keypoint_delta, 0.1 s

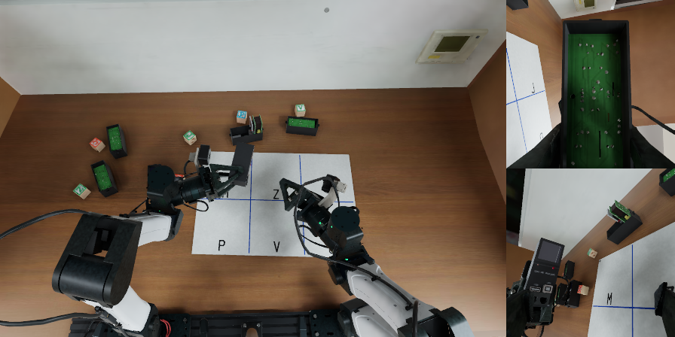R 101 734 319, -54 17 82, 51 85 16, 96. L -36 708 342, 95 0 32, 4 -99 -12, 40. Camera 899, 0 89 45, 100 0 0

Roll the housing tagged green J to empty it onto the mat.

R470501532503458485422490463 L507508490497510504503482490
